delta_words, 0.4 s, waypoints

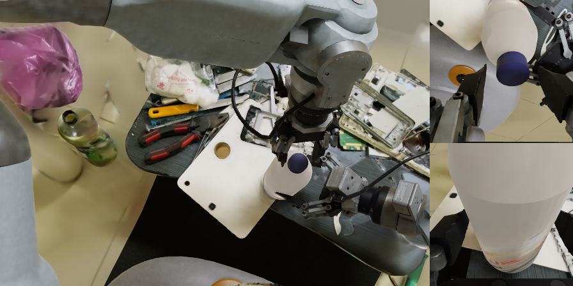R 137 847 207, -82 43 39, 43 0 90, 75. L 138 727 203, 3 97 -25, 99 0 12, 50. Camera 1235, 0 95 31, 100 0 0

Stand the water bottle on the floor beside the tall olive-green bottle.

R tipaway 0 close 17 L left 1 tipaway 0 close 38
